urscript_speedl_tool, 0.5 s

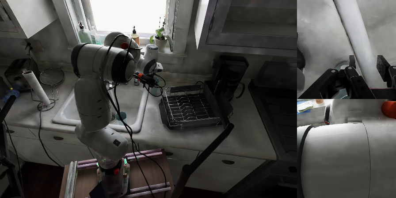R -14 777 870, -11 99 10, -86 -14 48, 38. Camera 1094, 0 72 70, 100 0 0

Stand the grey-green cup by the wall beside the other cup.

speedl(in_tool([-0.094, -0.027, -0.068, 0.00, 0.00, 0.00]), a=5)
rq_move(146)
